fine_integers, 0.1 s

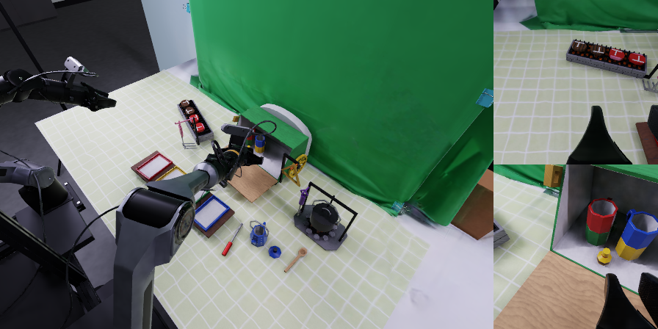R 518 -15 98, 72 39 -57, 50 -87 3, 23. L 275 353 221, 81 3 -58, 3 -100 0, 45. Camera 125 -444 698, 45 48 -75, 74 -68 0
51780,-1539,9800,-25205,-6898,-13255,2321,27487,35303,22092,-27758,-422,-14329,4463

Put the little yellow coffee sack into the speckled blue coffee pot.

52341,-675,9795,-25168,-6645,-13200,2412,27471,35293,22068,-27757,-409,-14304,4434
